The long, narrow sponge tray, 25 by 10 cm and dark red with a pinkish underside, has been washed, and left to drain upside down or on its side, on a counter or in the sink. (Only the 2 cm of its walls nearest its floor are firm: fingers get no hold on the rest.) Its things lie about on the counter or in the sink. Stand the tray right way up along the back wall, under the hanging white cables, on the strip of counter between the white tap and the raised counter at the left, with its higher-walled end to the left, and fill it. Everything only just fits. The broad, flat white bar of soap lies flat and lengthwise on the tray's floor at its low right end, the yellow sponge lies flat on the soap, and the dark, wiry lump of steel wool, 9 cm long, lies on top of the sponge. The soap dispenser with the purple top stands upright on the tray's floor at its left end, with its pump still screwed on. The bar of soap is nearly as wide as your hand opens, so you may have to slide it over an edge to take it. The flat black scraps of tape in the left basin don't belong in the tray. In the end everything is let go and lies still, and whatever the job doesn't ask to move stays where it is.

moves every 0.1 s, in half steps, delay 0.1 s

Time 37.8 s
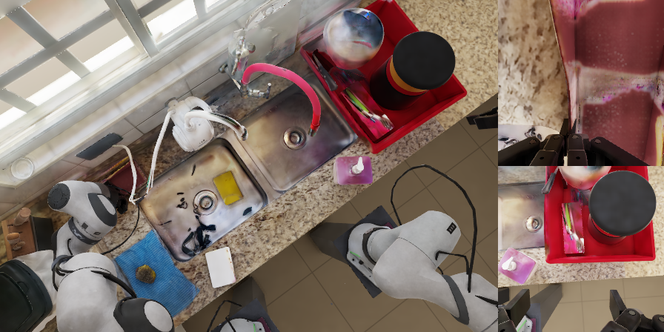C581 R638693310487597522586500550088e659672185 L386803265512599506442502581004e437669183

L491514516505500503526
L491514516505500503526
L494514513503502502525
L497512508502502501515
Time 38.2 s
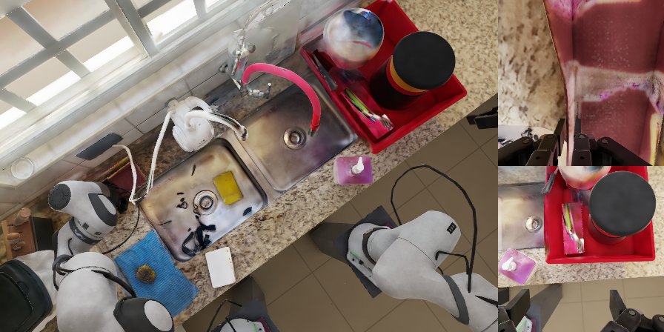C581 R638693310487596523587500550088e659672185 L385804266511599507442500581019e437669184

L498508506500502500506
L497504505
L495500504
L495498504
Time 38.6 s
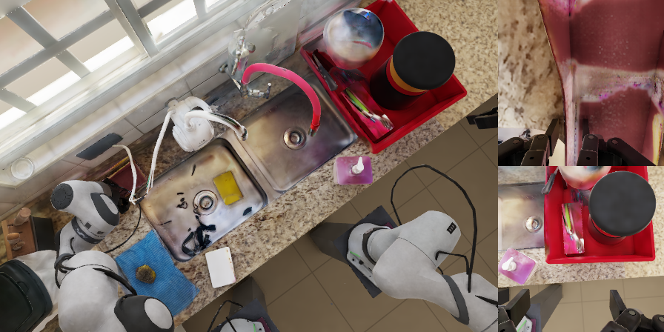C581 R638693310487596523587500550088e659672185 L385805267510599507442500582030e437670184

L496498502
hold
hold
hold
